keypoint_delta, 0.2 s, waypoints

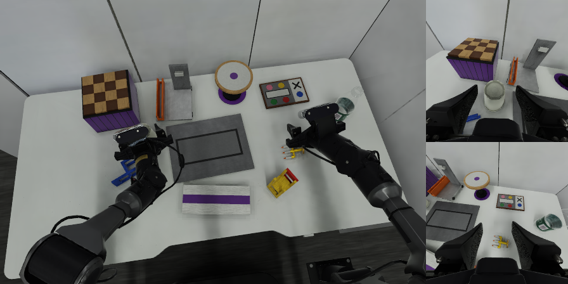R 238 684 320, -23 68 69, 94 -1 33, 58. L -205 745 322, -27 49 83, 95 -2 32, 78. Camera 860, 0 93 37, 100 0 0

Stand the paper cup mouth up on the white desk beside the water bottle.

R500500501496501498505501500 L498507500500504499492500495
